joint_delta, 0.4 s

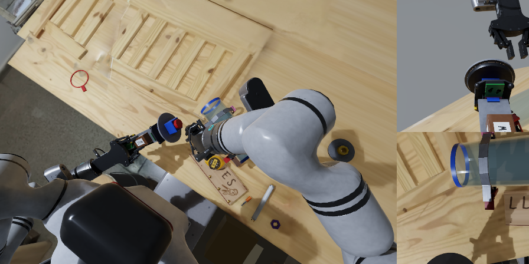R joints 87 65 -120 -84 -59 -89 271, 256 -1 266, -16 41 -90, -39 -86 -32, 20. L joints 79 -107 108 111 41 70 -23, 169 156 187, 89 -46 -4, -44 -81 -40, 30. Camera 228 -95 763, 11 19 -97, 54 -84 -10

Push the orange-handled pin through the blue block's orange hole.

R442470497429498495484499 L500500500500500500500470
